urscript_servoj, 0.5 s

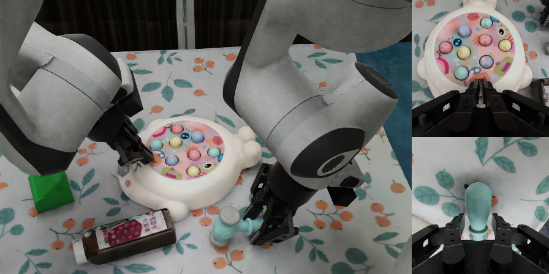R joints 37 4 -20 -165 78 154 -18, 285 -140 30, -4 41 -91, -100 -7 1, 40. L joints -21 12 -3 -145 -75 156 81, 424 40 72, 9 -47 -88, -98 -18 0, 6. Camera -155 -13 746, 67 -7 -74, -10 -99 0
servoj([0.6441, 0.0768, -0.3473, -2.8763, 1.3679, 2.6922, -0.3079]) # right
rq_move(135) # right
servoj([-0.3632, 0.2021, -0.0470, -2.5346, -1.3018, 2.7273, 1.4159]) # left
rq_move(237) # left

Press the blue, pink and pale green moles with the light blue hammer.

servoj([0.6412, 0.0527, -0.3516, -2.8876, 1.3576, 2.6923, -0.3073]) # right
rq_move(255) # right
servoj([-0.3642, 0.2683, -0.0551, -2.4944, -1.3446, 2.7510, 1.4581]) # left
